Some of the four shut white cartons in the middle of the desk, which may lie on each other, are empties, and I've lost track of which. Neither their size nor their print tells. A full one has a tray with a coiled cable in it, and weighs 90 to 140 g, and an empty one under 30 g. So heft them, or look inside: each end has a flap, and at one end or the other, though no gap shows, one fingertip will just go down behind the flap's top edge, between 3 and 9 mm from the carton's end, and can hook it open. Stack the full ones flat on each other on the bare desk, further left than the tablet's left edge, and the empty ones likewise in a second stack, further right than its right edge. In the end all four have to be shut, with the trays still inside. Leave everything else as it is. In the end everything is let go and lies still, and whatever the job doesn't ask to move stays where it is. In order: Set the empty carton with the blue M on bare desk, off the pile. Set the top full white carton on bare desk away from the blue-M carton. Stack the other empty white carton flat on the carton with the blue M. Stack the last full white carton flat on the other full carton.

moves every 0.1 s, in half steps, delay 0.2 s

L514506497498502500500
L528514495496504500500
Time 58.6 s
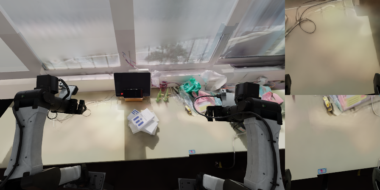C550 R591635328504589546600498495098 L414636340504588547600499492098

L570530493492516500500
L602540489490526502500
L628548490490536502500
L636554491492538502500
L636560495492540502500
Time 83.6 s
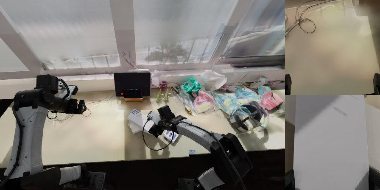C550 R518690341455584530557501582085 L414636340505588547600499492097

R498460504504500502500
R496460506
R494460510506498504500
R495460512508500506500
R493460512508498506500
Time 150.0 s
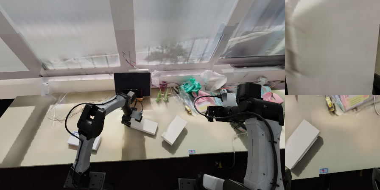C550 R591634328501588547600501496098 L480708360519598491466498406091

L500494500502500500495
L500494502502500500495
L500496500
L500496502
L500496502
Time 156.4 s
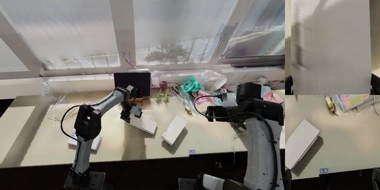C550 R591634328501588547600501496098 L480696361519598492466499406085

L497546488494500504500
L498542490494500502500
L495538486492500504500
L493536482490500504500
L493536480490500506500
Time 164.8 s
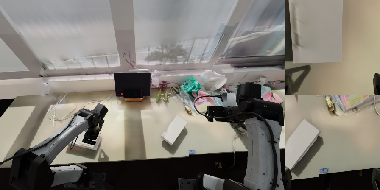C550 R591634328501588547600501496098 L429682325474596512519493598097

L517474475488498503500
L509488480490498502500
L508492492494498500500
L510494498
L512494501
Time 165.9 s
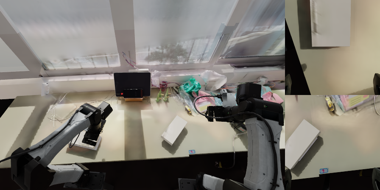C550 R591634328501588547600501496098 L433674320472596506519500598097

hold
hold
hold
hold
hold
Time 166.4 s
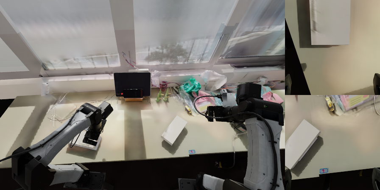C550 R591634328501588547600501496098 L434674320472596506519500598097

hold
hold
hold
hold
hold
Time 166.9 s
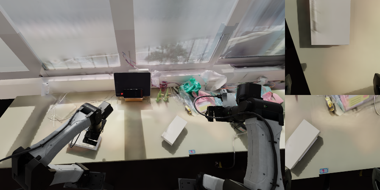C550 R591634328501588547600501496098 L434674320472596506519500598097

hold
hold
hold
hold
hold
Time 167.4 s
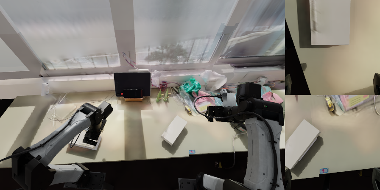C550 R591634328501588547600501496098 L434674320472596506519500598097

done
